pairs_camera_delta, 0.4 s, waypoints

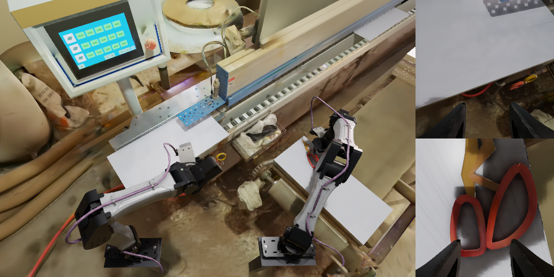R 542 62 1120, 0 54 84, 96 -24 15, 41. L -71 92 879, -14 -27 95, 96 -29 6, 36. Camera 1123, 0 -55 -84

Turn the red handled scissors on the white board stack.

R: position x=-1 y=+6 z=+3 rotation rx=-1.2 ry=-0.4 rz=+0.3 grip=-1 | L: position x=-17 y=-2 z=-24 rotation rx=-4.1 ry=+1.3 rz=+3.6
